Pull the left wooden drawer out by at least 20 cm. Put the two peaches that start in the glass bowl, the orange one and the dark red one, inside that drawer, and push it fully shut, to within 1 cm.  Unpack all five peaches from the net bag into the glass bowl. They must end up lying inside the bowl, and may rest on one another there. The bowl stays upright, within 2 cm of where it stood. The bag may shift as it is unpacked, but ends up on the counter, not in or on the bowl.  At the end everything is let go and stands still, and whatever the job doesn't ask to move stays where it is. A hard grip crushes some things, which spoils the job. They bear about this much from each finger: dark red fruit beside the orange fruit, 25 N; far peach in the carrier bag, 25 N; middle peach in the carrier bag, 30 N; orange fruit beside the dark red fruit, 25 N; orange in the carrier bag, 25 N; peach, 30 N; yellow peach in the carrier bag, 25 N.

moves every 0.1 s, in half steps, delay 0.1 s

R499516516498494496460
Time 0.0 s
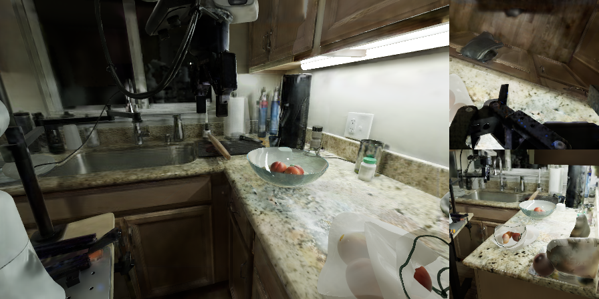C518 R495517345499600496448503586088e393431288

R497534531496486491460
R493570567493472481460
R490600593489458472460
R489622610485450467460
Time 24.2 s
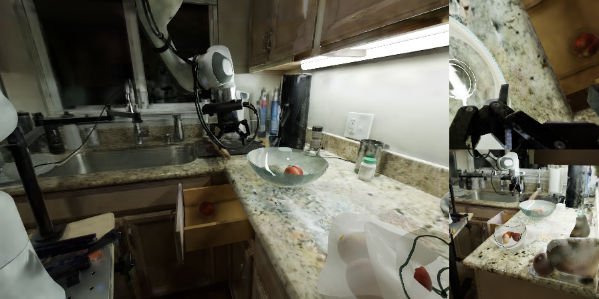C518 R512557413515599494405516528088e447439326

R668510505517542496500
R673518511517542496500
R681522514516542494500
R682534516517540492500
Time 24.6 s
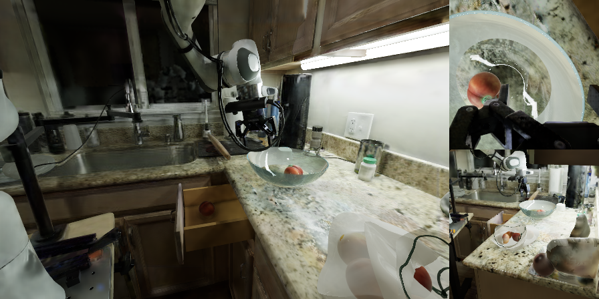C518 R535555410518598496415517550088e455444327

R679546517517540492500
R641560521514532493500
R605570525512526493500
R562558530509514496500
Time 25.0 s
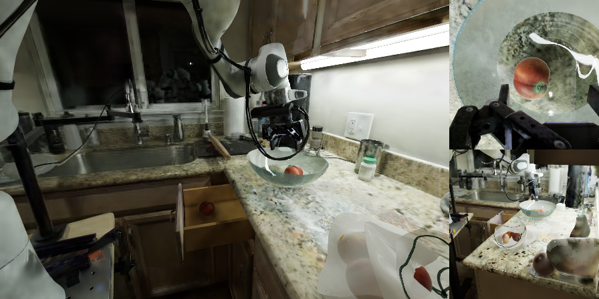C518 R560560407522598498428517568088e465453330

R533538530507508497500
R520520527505502496500
R517508522
R514506519
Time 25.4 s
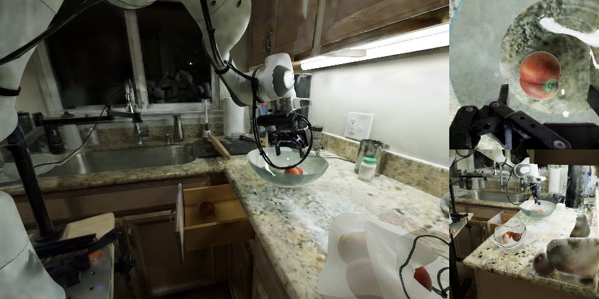C518 R562564409522598499431517570088e469458331

R514508516
R511512512
R509512508
R506508506
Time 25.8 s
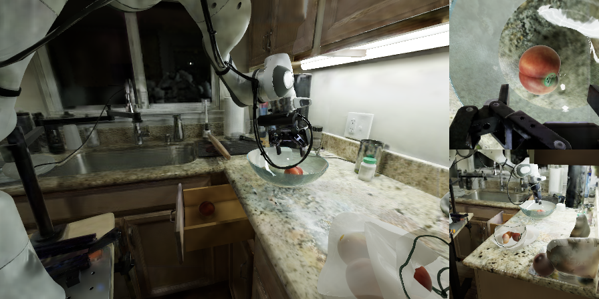C518 R564564411523597500431517570088e469458332

R503504502
hold
R498496499
R498496499
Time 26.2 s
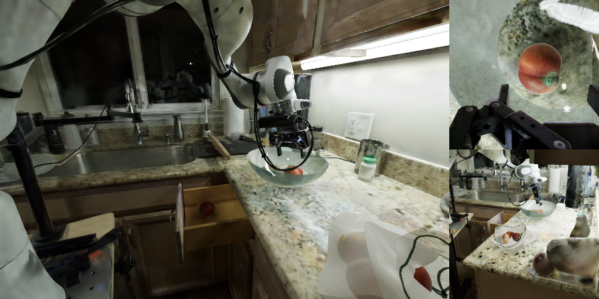C518 R564565411524597500431517570088e470460333

R497496498
R497498498
R497498498
R498498496
R498498496
R498498496
R509520501501500498500
R521544504504500493500
R527576506506500494500
R527604506
R523608505
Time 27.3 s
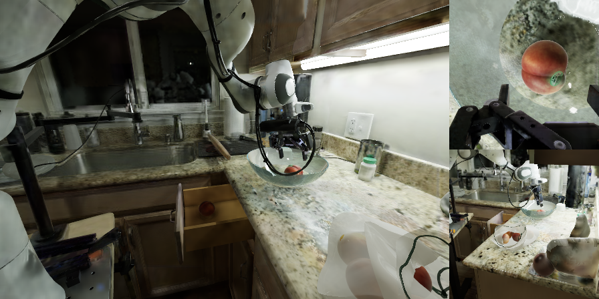C518 R567570411526597501431517570088e471462333

R525598506
R521562511
R519532512
R512512510500502500475
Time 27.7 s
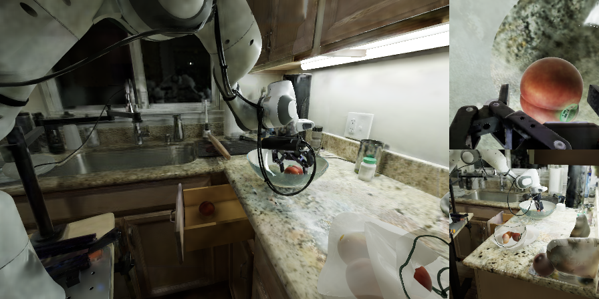C518 R568583411525597502431517570088e475468335

R506502506499502502475
R502502504498502503478
R498506499497502505488
R497508498497502505500
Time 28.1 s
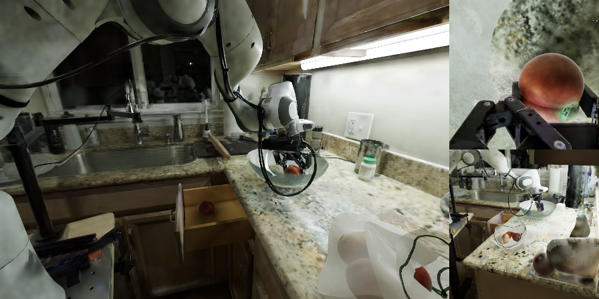C518 R569583412526597502431517570064e476470336

R495508497497502505500
R484488492494502510500
R471470486489502514500
R461422487491502513500
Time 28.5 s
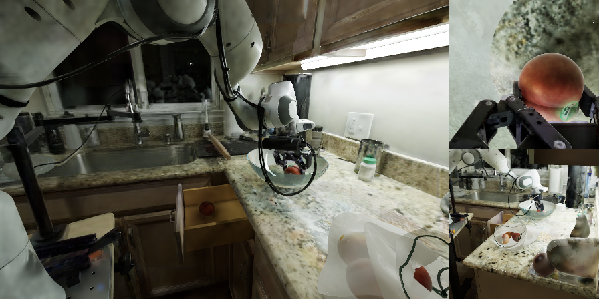C518 R568583411524597500431517570063e475468336

R455378493495500511500
R438348493497500508500
R420338484498498506500
R418372483501498503500
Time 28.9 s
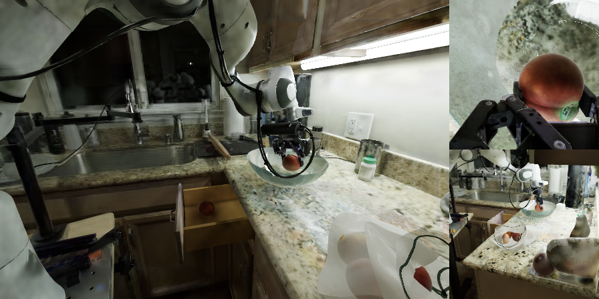C518 R565566412523597498432517571063e470461334

R425408480503498499500
R443452478
R459482479
R472496484
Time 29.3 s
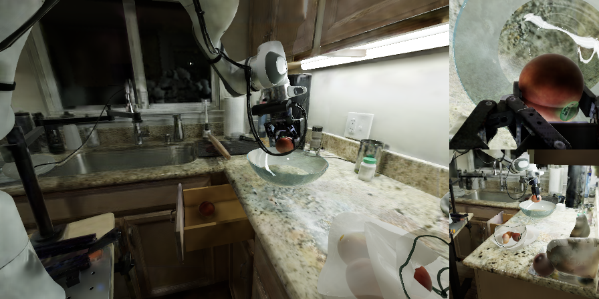C518 R558555411525597498431519570063e464452331

R480500490504502505500
R487498494
R492492497
R497490501
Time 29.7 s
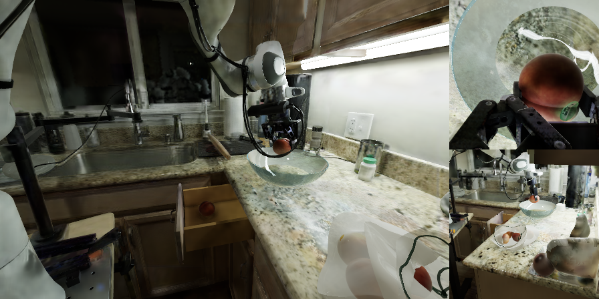C518 R555555409523597499431517571063e462451330

R498492503
R501496503
hold
R502504501
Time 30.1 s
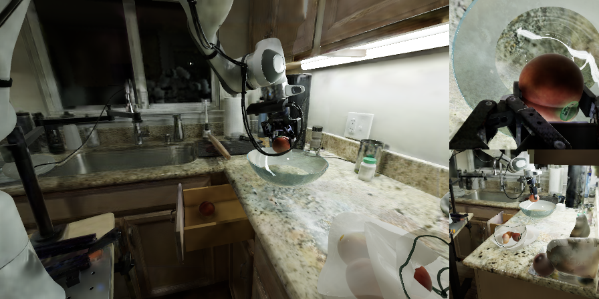C518 R555554409523597500431516571063e462450329

R502504501
R502504501
R502504501
R502502501
R502502501
R502502501
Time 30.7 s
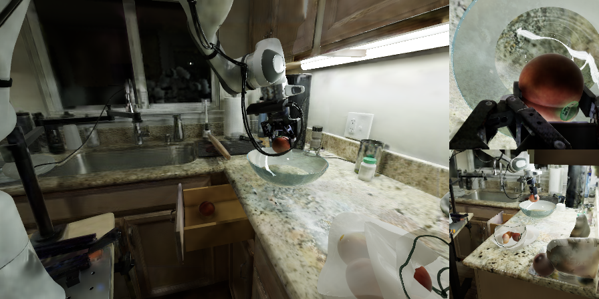C518 R555554409523597500431516570063e461450329

R502502501
R479502496499492502500
R455500493497486505500
R402498482493472507500
R359490472489460510500
R327484463486454510500
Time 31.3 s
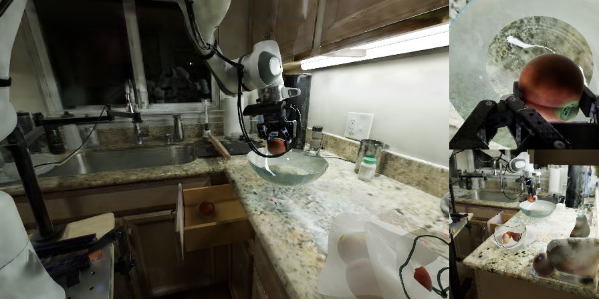C518 R548556410519598500424515563063e459448328

R312480453485450509500
R309484447485448509500
R310492440483448508500
R321514438483448508500
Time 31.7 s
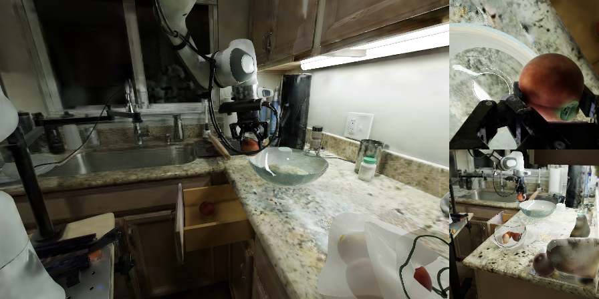C518 R518556407511599497408512537063e447439324

R331536442486448507500
R356572451487448506500
R379602463490448505500
R414632476490448505500
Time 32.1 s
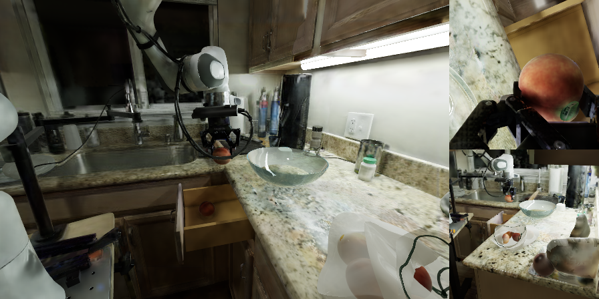C518 R494565401506599491401507511063e439435323

R441654484488446507500
R472672496490450508500
R491684506491456511500
R504694512495470508500
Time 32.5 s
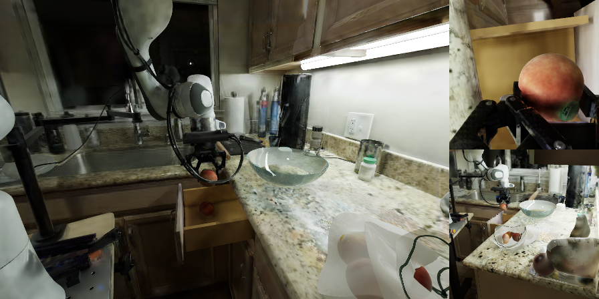C518 R485587396506599486401503485063e447441328

R511696519498482503500
R514688523500492500500
R513678525
R512638526
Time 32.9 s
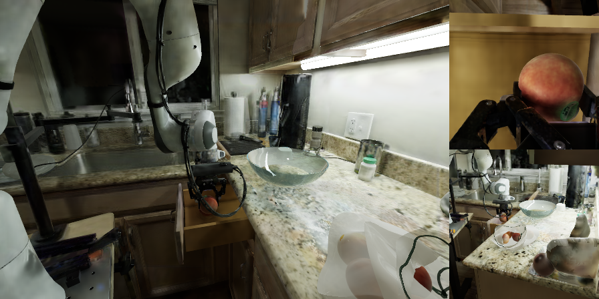C518 R485610395503599485403499477063e460453337

R513604525
R514560523502502494500
R515530521503502492500
R514512516502502494500
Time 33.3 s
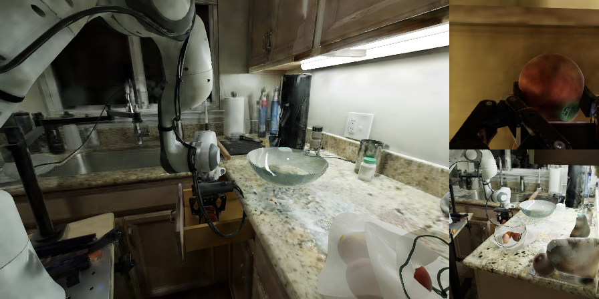C518 R485625396501599484403498477063e466465345

R511504512500500493500
R509504508
R506506506499500494500
R503506502498500496511
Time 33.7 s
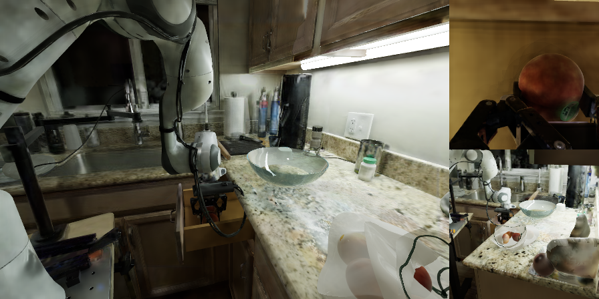C518 R486626397503599485403499477063e466466345

R500506500496500500511
R499506497497500501509
R500506496
R500506493
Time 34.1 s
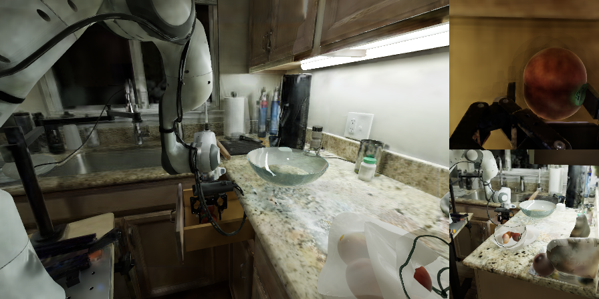C518 R486626398504599485403500477074e465466346

R500506493
R500504493
R502504494
R500502496
hold
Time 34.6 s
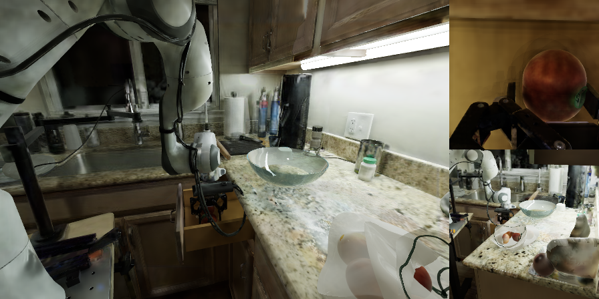C518 R486626398503599484403500477074e465466346

hold
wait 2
R500474500
R500450500
R500396500500500500460
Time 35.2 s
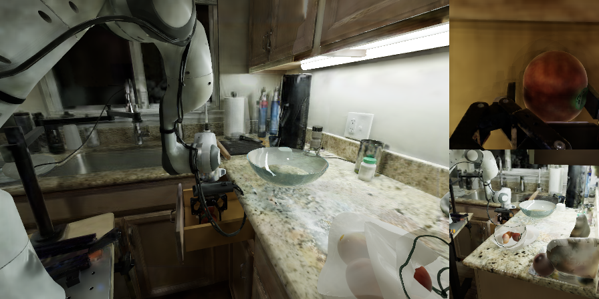C518 R486626397503599483403499477074e465465346

R499346497500500500460
R470316491501500498460
R444304481499498497460
R389348469499496490460
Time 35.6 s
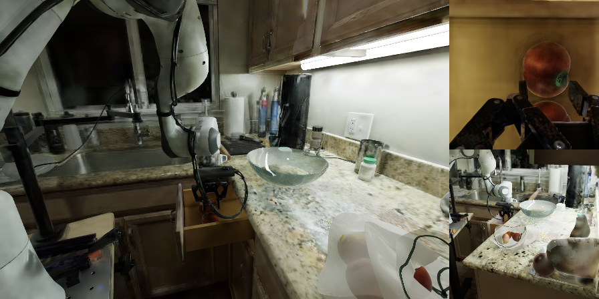C518 R486610401503599484402500479047e461456340

R347394461501496484460
R318442457501496479468
R307470460503498476477
R315500470507498474487
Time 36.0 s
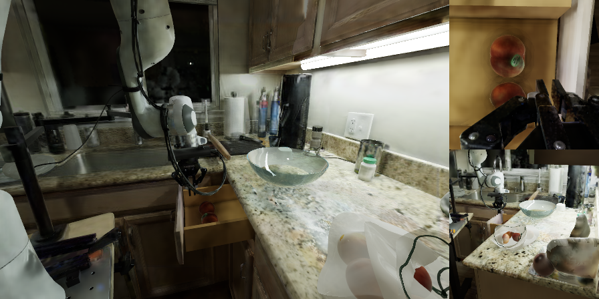C518 R466595400510598483403506476008e446443336

R325520476510498473500
R363566481512498474500
R396608488512500477500
R440650493510500480500
